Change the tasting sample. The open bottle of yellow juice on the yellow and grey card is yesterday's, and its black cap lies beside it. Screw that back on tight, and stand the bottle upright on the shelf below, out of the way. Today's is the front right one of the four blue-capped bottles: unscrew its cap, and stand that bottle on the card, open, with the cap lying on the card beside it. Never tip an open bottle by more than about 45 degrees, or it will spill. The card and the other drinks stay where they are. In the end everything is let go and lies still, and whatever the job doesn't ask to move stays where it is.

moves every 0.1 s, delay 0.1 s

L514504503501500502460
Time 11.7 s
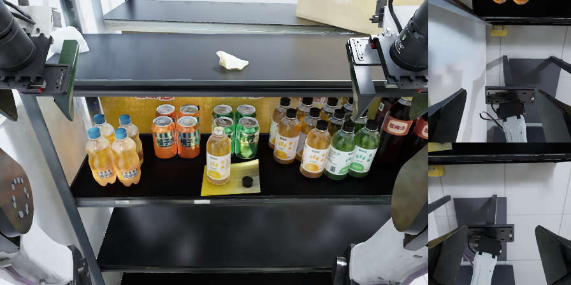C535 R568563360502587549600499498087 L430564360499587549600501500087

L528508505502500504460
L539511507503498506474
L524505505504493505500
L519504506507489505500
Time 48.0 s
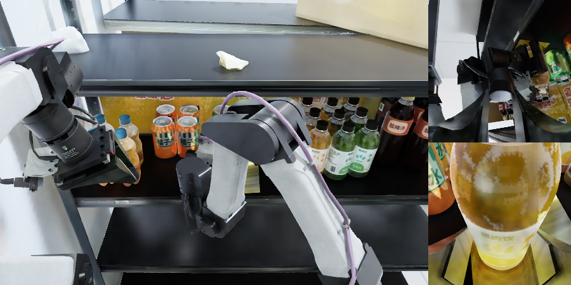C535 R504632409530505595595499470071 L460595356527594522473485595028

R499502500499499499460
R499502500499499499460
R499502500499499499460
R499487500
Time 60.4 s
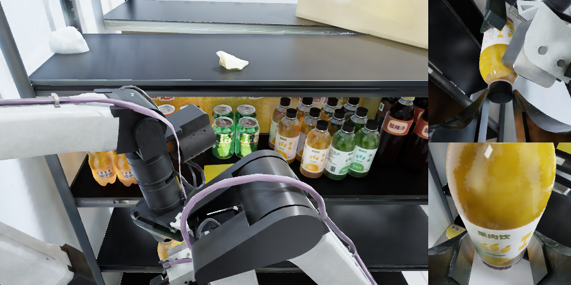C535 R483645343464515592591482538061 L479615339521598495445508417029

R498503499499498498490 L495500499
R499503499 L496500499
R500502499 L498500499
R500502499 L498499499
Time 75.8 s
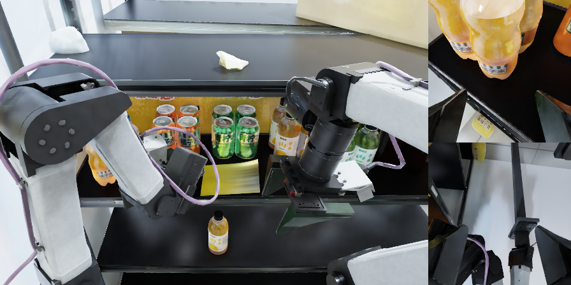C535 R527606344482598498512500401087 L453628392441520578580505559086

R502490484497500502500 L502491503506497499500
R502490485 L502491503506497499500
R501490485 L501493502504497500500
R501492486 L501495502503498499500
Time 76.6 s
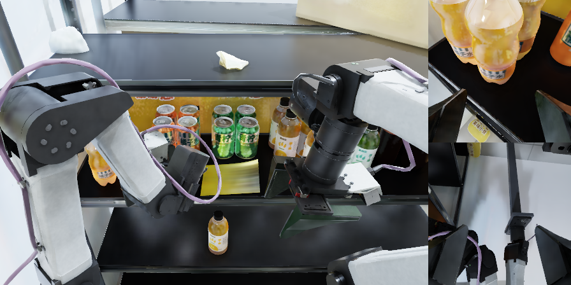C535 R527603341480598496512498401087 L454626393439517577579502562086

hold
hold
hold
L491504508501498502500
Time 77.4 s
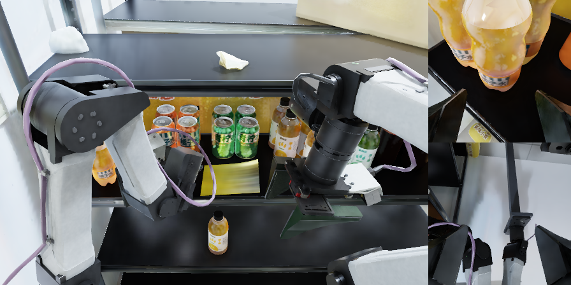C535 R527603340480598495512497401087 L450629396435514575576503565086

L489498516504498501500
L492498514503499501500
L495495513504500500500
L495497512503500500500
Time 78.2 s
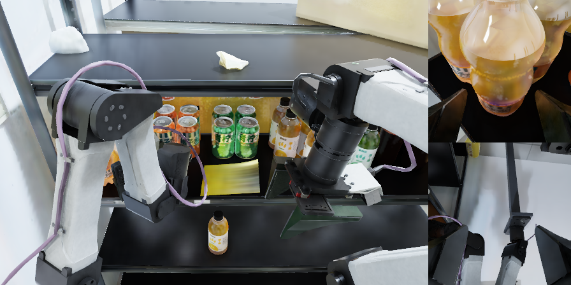C535 R527603340480598495512497401087 L444629402429509570571501571086

L497500507
L499499506
L500499505
L500499505
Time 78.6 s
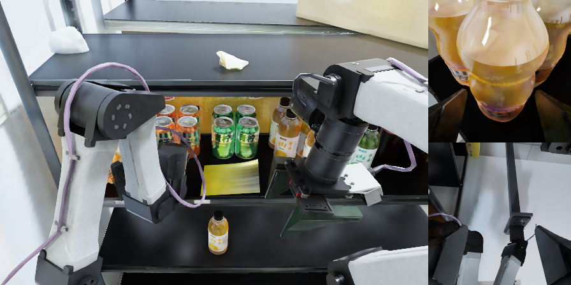C535 R527603340480598495512497401087 L443629403429507570570501572086

L500500504
L501501502
hold
hold
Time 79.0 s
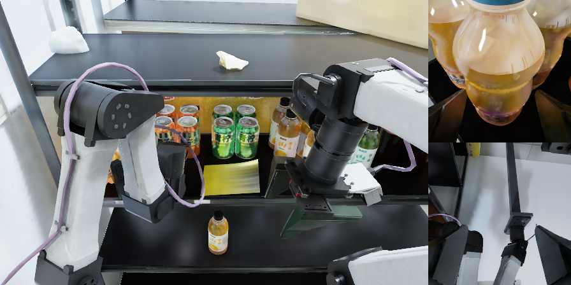C535 R527603340480598495512498401087 L443629404430507571571501570086

hold
hold
hold
R500500500500500500460 L499501499500500500460
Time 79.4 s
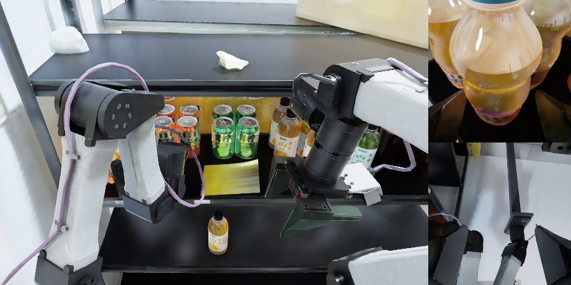C535 R527603340480598495512498401087 L443629404430507571572501570086

R500500500500500500460 L499501499500500500460
R500500499500500500471 L499501499500500500460
R500500499500500500494 L500501499500500500460
L500501499499500500460
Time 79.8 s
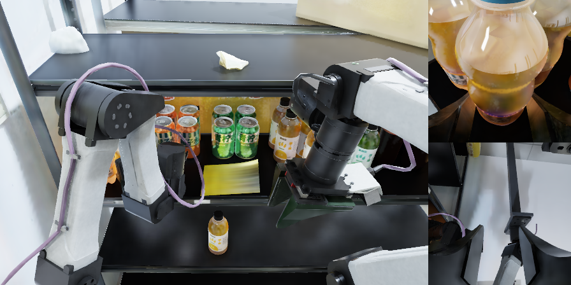C535 R527603340480598495512498401044 L443629404430507571571501570061

L500500500499500500460
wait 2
L503487497
L506474494499501500490
L516469485499506500490
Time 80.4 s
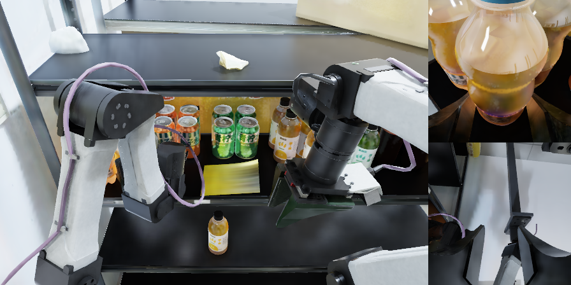C535 R527603340480598495512498401042 L443629404430508571571501570061

L524465478501510498490
L529469475502512498490
L530478474502513499490
L530485473502512500490
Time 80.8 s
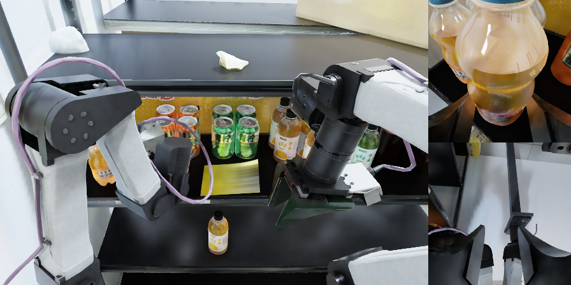C535 R527603340480598495512498401042 L451621398440510579580505560061

L532489471502512500490
L522487480504507499490
L520485480506505497490
L521486477506505498490
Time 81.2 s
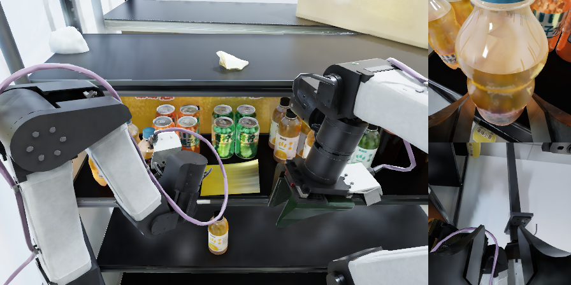C535 R527603340480598495512498401042 L462621390455512588589510544061

L525487471506507498490
L518486478507504497490
L515488479506503497490
L516490478506504498490
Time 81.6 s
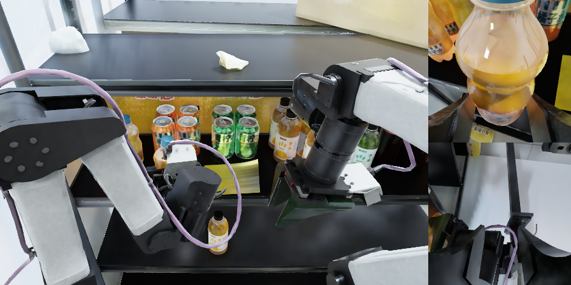C535 R527603340480598495512498401042 L472622383468512594595512530061

L521491475506506498490
L527494473505509498490
L526498475504508498490
L522501477503507499490
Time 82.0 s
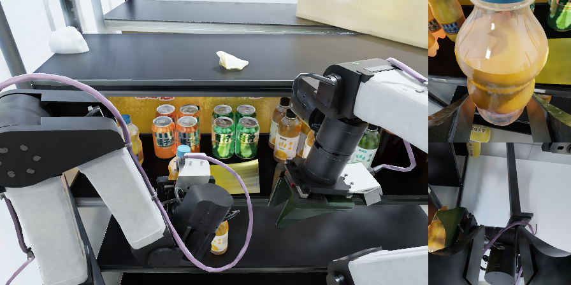C535 R527603340480598495512498401042 L482623375483512598598513515061

L522505477503507499490
L524507478503507499490
L525507478502508498490
L527507477502508497490
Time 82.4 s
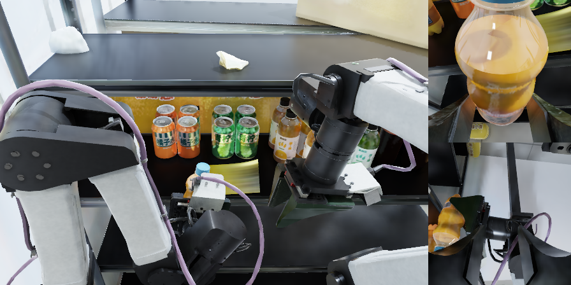C535 R527603340480598495512498401042 L490629367498514599598518499061

L530506477502509496490
L534509475502510496490
L524503483503506495490
L525501482502506493490
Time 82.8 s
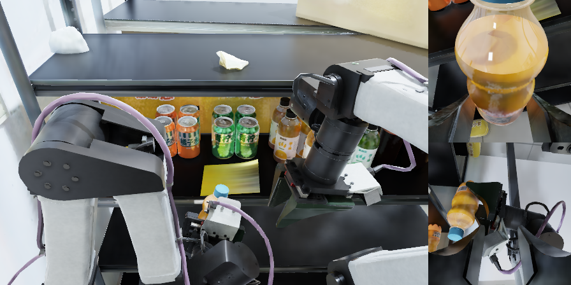C535 R527603340480598495512498401042 L498636358512518598596523484061

L528500480502506491490
L531502476502508491490
L526501480502506492490
L522498484502504492490
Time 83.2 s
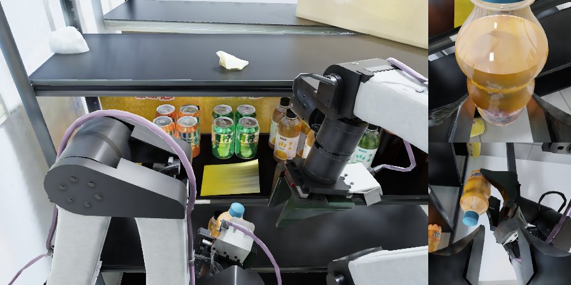C535 R527603340480598495512498401042 L504641351524520595593524472061

L521495487502502491490
L521494487502502491490
L519494488502502492490
L515494491502501492490
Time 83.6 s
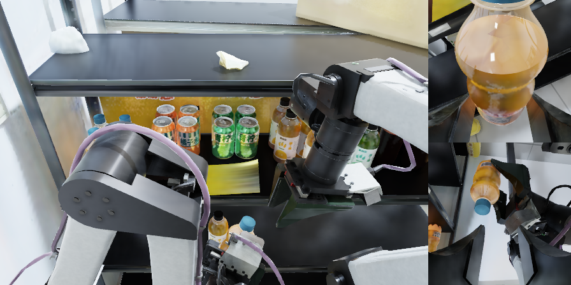C535 R527603340480598495512498401042 L509643346531522593591523465061

L513493493502500492490
L513492493503500492490
L515490493503499492490
L515490493503499492490
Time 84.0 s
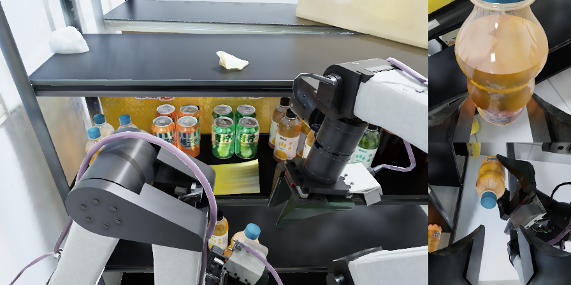C535 R527603340480598495512498401042 L511646344534524591589524460061

L514490494502499492490
L509491496503499493490
L506490499503498494490
L506489500503497494490
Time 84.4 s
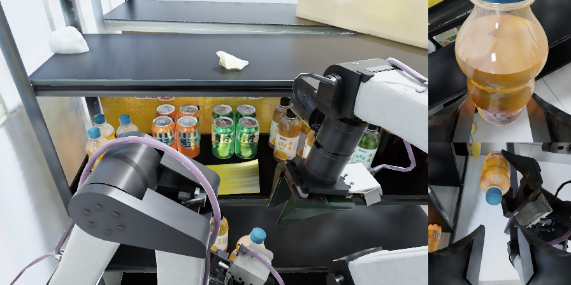C535 R527603340480598495512498401042 L513646342537524590588522458061

L506487500504497493490
L505487500504496493490
L505487501504496493490
L504487501504496494490
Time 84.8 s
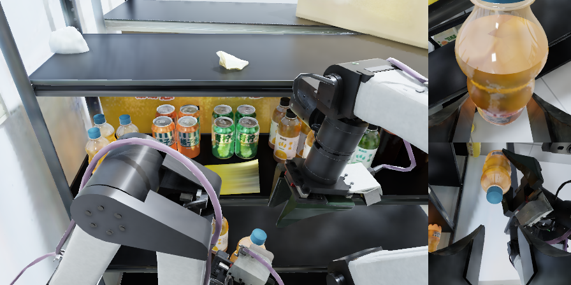C535 R527603340480598495512498401042 L514646341538524589588521457061

L502488502504496495490
L500491503503496496490
L500493502502497497490
L500496501
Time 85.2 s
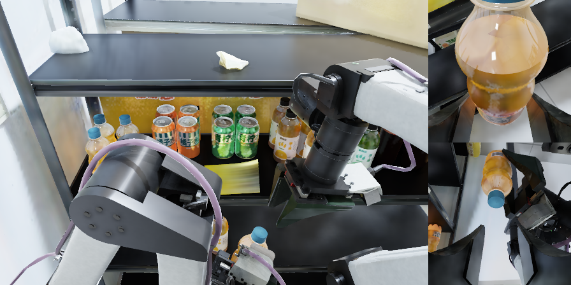C535 R527603340480598495512498401042 L514644342536520591590520460061

L501498501
L501499500
hold
hold
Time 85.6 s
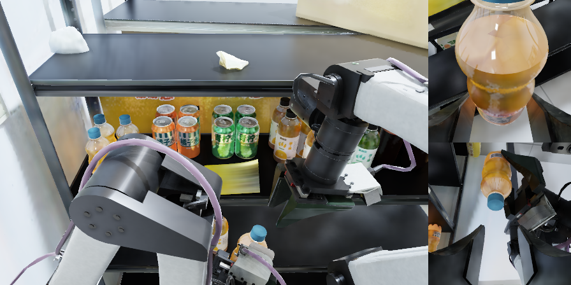C535 R527603340480598495512498401042 L514644342535519592590519462061

R492511502
R485519503
R482522506
R482520512503502501500
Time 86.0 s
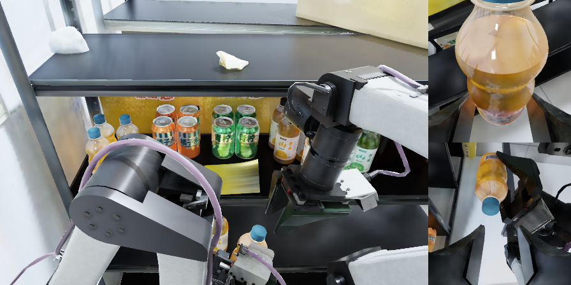C535 R526606339481598493513495401042 L515644342535519592590518462061

R485518515503504501500
R486516514503503501500
R488514513503503501500
R490509511503502501500
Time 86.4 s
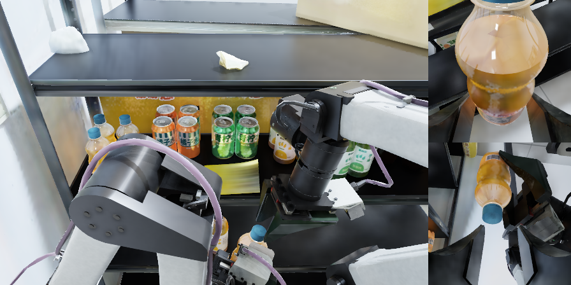C535 R522612339480598494513497401042 L515643342535519592591518462061

R492509510502502501500
R493509509
R494510508
R494511507
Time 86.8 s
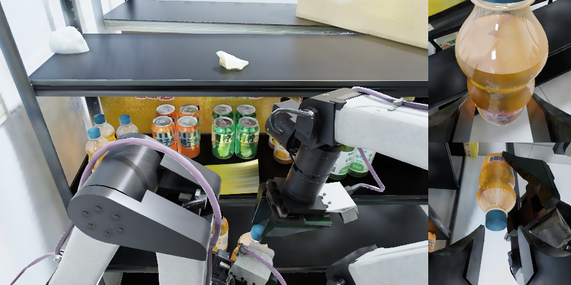C535 R521614340480598494512497401042 L515643342535519592591518462061

R494510507
R494508506
R495505507
R496503507
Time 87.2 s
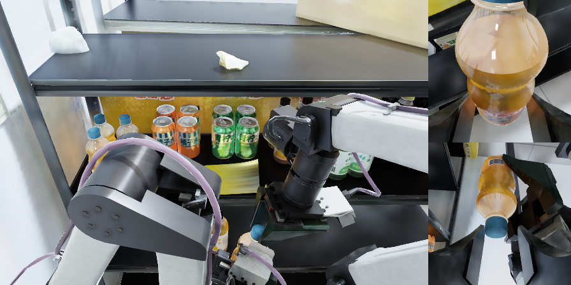C535 R520617340480598494512497401042 L515643342535519592591518462061

R496503506
R497503506
R497503506
R497502504
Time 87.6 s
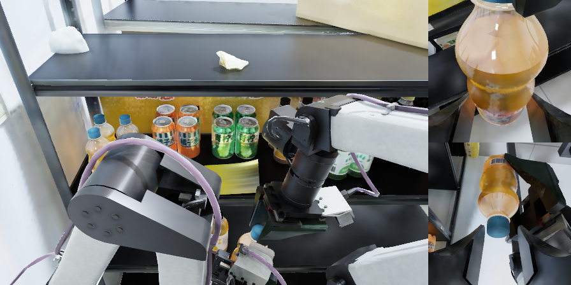C535 R520617341479598495512497401042 L515643342535519592590518461061

R498501503
hold
hold
hold
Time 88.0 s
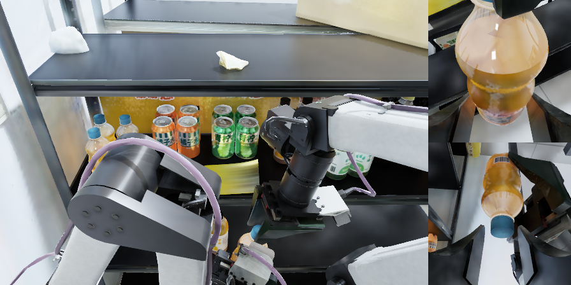C535 R519617342479598495512498401042 L515643342535519592590518461061

hold
hold
R501500499500500499460
R501500499500500499460
R500500500500500499474
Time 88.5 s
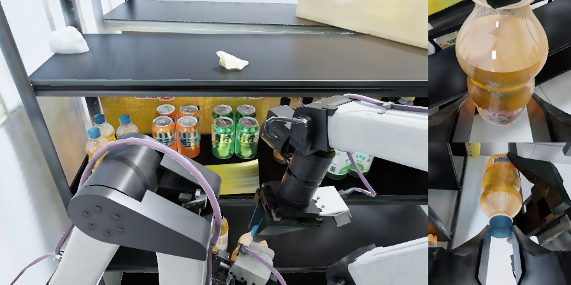C535 R519617342479598495512497401027 L515644342535519592590518461061

R500500500500500500474
R500500501500500500474
R500499500504480501490
R500499500508461501490
R500498501512444503490
R500496501515434504490
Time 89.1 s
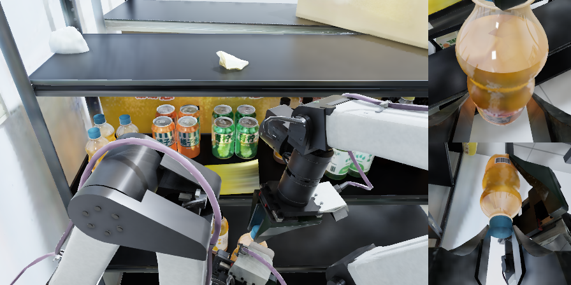C535 R519618341480598495528501404027 L515644342535520592590518461061

R501495501516429505490
R501496501516427505490
R501495502517426505490 L500498501
R500494503517425505490 L500498501
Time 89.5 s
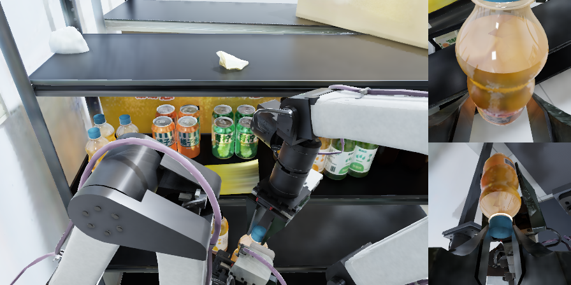C535 R520618341482598494579511440027 L515644342536520591590519461061

R500492503514440505490 L499498501
R500489504510455505490 L499498500
R501485504507469504490 L499498500
R501480504505478503490 L499499501
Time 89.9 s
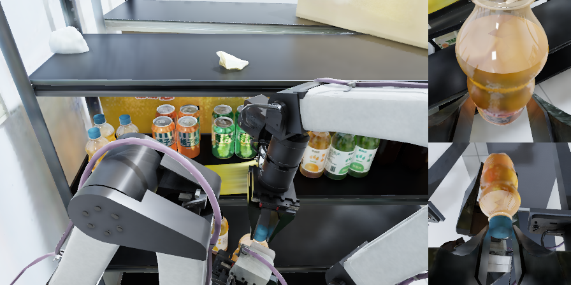C535 R520617341482598495598518492027 L515644342536520591590518460061

R503471504504486503490 L498499501
R504465504503491502490
R504472502502494502490
R506483497500496501490
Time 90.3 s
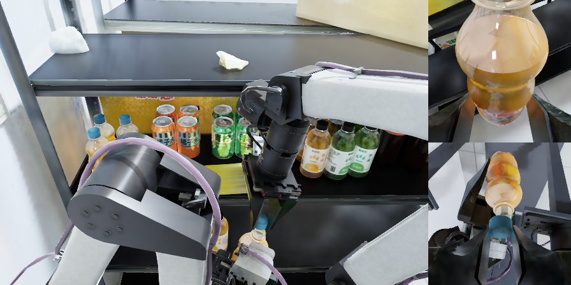C535 R520610343480598497598520506027 L515643342536519591590518461061

R507492495498497500490
R505493497
R504493498
R503493499
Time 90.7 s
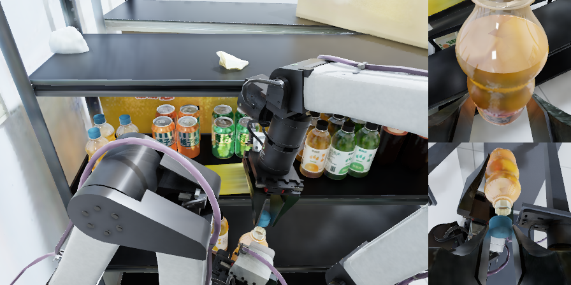C535 R521609342481598496598520508027 L515643342535519592590518461061

R502493499
R500494500
R499496499
R498497499
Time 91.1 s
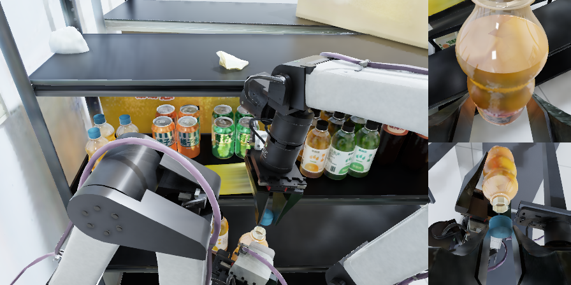C535 R522608342481598495598519509027 L515643342535519592590518461061

R498498499
R498498500
hold
hold
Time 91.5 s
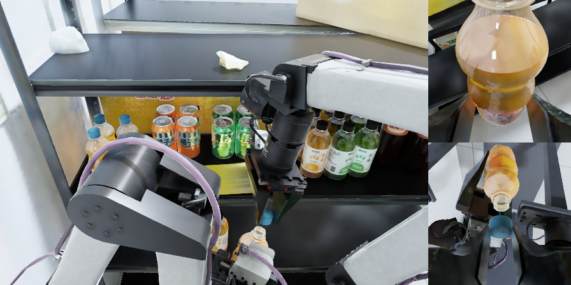C535 R521607342480598495598520510027 L515643342535519592590518461061

hold
hold
R500500500505477501490
R500500500510454502490
R500500501514435502490
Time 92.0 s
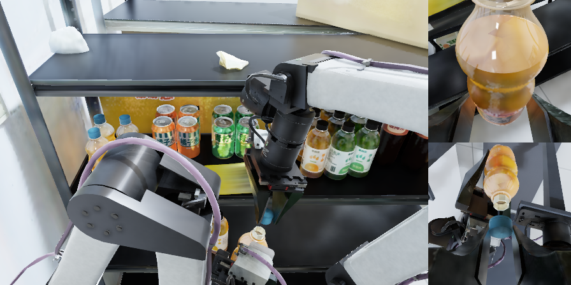C535 R522607342480598495596521518027 L515643342535519592590518461061

R500502501516425502490
R502503503517421502490
R503503505518419502490
R503502506519418503490
